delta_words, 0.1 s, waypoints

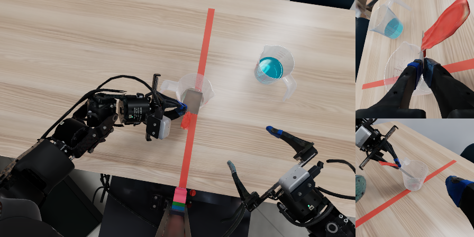R 137 528 38, -62 20 76, 77 -6 64, 93. L 13 643 137, 90 41 11, -17 59 -79, 1. Camera 758, -1 99 17, 100 1 0

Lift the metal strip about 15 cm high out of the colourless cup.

R right 3 down 3 away 3 cw 1 L left 2 up 18 near 5 tipright 1 close 1
